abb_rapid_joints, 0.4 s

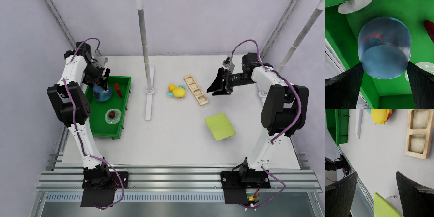R joints -4 112 84 -45 -57 -2, 389 -192 133, 22 82 -53, 23 -57 -79, 63. L joints 10 127 115 -63 5 25, 457 388 95, 27 -5 -96, -25 -97 -2, 68. Camera -118 20 847, 50 3 -87, 0 -100 -4
T_ROB_R: MoveAbsJ [-4.4,112.1,84.0,-44.8,-57.0,-1.6], vmax, fine, tool0;
T_ROB_R: g_MoveTo 63.4;
T_ROB_L: MoveAbsJ [10.0,127.1,115.5,-63.2,5.1,24.6], vmax, fine, tool0;
T_ROB_L: g_MoveTo 68.3;

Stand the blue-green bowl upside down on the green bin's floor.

T_ROB_R: MoveAbsJ [-4.4,112.1,84.2,-44.9,-57.7,-1.8], vmax, fine, tool0;
T_ROB_R: g_MoveTo 63.8;
T_ROB_L: MoveAbsJ [10.2,125.9,110.6,-59.5,5.0,23.5], vmax, fine, tool0;
T_ROB_L: g_MoveTo 27.8;
